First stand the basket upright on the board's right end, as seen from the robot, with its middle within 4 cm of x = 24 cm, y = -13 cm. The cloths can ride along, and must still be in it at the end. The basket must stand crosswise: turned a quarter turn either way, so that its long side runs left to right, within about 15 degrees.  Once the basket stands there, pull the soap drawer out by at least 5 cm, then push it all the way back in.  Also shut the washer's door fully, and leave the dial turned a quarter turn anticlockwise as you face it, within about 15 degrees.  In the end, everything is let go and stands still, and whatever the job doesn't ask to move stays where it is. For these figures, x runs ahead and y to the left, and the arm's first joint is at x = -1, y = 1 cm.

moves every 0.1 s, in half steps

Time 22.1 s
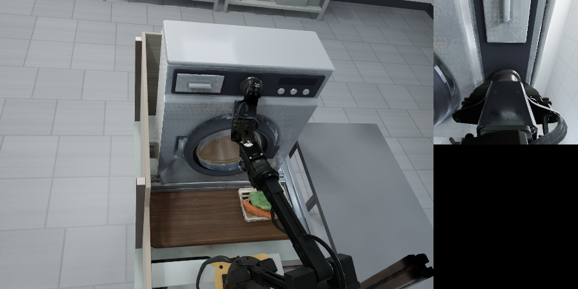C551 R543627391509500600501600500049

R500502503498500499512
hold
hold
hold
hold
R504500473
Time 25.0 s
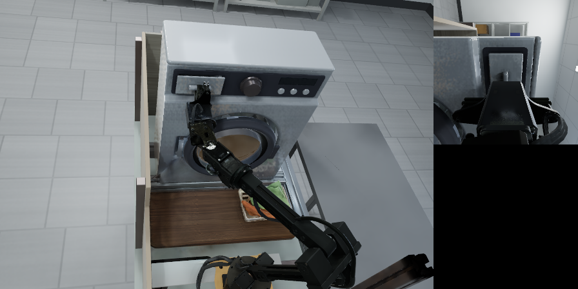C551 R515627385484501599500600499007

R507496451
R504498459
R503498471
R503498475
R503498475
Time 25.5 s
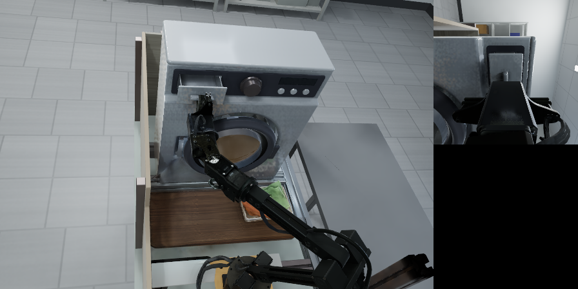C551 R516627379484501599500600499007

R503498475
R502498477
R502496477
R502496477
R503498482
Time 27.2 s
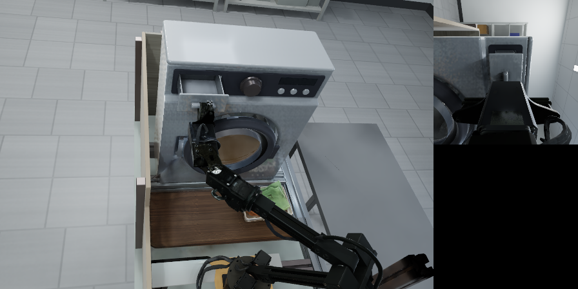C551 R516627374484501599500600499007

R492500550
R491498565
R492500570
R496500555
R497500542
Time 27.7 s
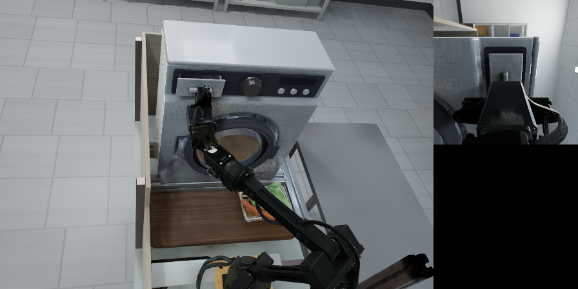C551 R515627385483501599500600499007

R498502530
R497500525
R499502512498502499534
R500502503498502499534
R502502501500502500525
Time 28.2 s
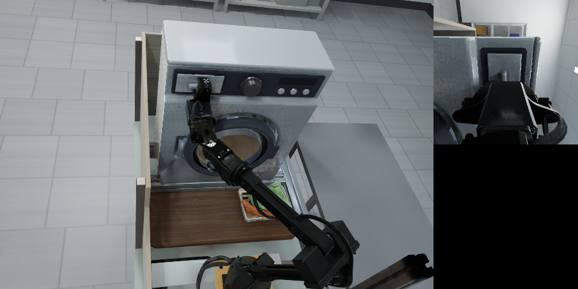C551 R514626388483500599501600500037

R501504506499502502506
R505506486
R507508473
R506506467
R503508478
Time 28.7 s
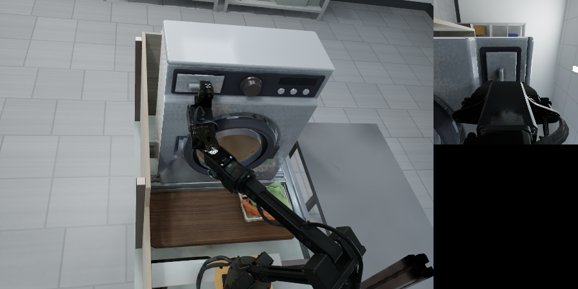C551 R515625383483499599499600501040

R503510482
R504510483
R505508486
R504508488
R504508488
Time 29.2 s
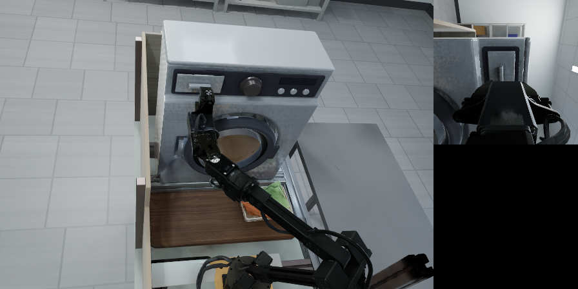C551 R515625378483499599499600501040

R504508488
R502510490
R503510495
R500510500
R500508503
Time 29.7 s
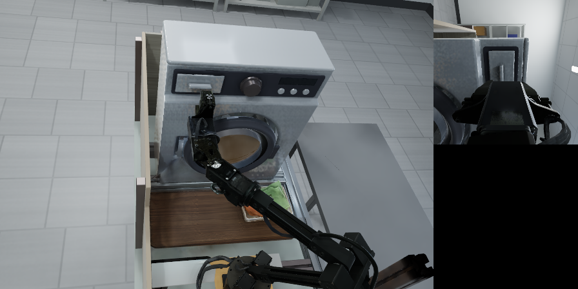C551 R515625376483499598499600501040

R500510503
R502510504
R502508504
R502508504
R500504503
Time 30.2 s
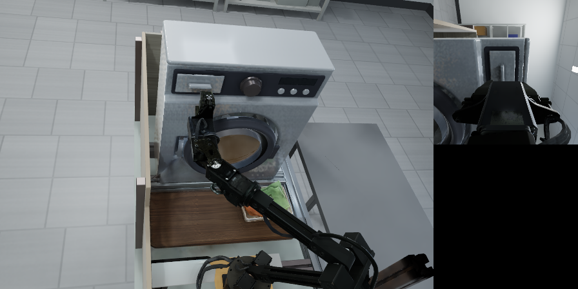C551 R516625376483499598499600501040

R500504503
hold
hold
hold
hold
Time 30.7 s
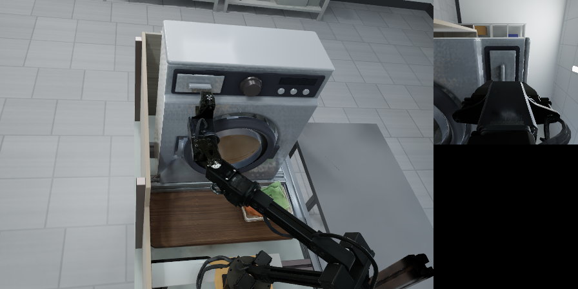C551 R516625376483499599499600501040

hold
hold
hold
hold
hold
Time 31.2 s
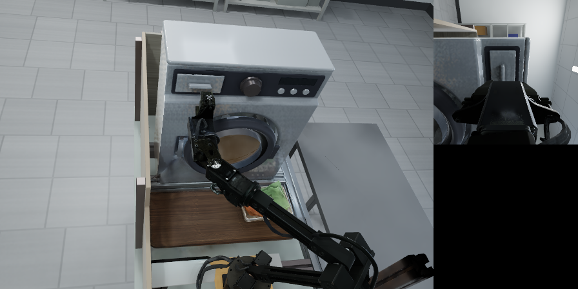C551 R516625376483499599499600501040

done
